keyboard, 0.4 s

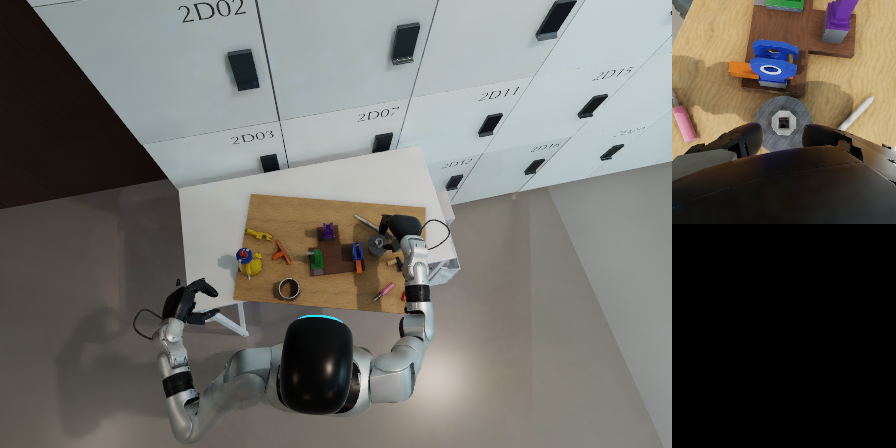R 151 1088 378, -49 86 -10, -23 -2 97, 30, tips -27 66 136, -28 103 128, -55 42 57. L -293 1046 191, 81 56 14, -15 -3 99, 29, tips 27 63 128, 31 101 127, 56 43 50. Camera 1181, 1 93 36, 100 -1 0

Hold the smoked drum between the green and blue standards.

R> a4 f9 w1 z6 L> z6
